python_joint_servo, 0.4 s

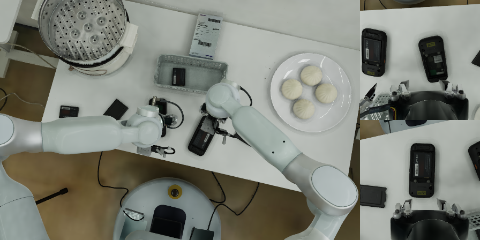R joints 16 65 -72 76 -15 21 -69, 499 -76 69, -3 1 -100, 25 97 0, 58. L joints -20 -50 78 -107 39 -11 61, 467 94 110, 30 -6 -95, 4 100 -5, 69. Camera 317 -4 1233, 12 3 -99, 22 -98 -1
right.servo_j([0.272, 1.141, -1.253, 1.328, -0.270, 0.365, -1.205])
right.gripper.move(0.058)
left.servo_j([-0.345, -0.874, 1.370, -1.863, 0.685, -0.192, 1.066])
left.gripper.move(0.069)

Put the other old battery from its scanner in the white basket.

right.gripper.move(0.057)
left.servo_j([-0.283, -0.872, 1.431, -2.013, 0.829, -0.048, 1.096])
left.gripper.move(0.076)
